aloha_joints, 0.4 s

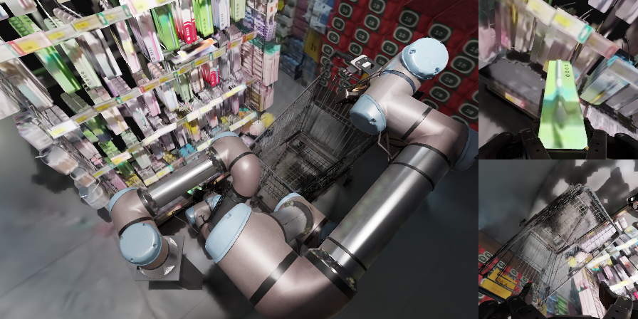R joints 44 -127 111 -95 -70 -41, 372 -365 1230, 49 -2 -87, 2 100 -1, 88. L joints 34 -3 126 -204 -44 50, 427 244 471, 53 48 -70, 84 -42 34, 60. Camera -189 -16 1797, 54 2 -84, 0 -100 -2
[0.593, -0.058, 2.194, -3.559, -0.777, 0.877, 0.69, 0.769, -2.221, 1.937, -1.660, -1.229, -0.709, 1.00]

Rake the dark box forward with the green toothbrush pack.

[0.673, -0.634, 2.461, -3.307, -0.827, 0.416, 0.45, 0.769, -2.221, 1.937, -1.660, -1.229, -0.709, 1.00]
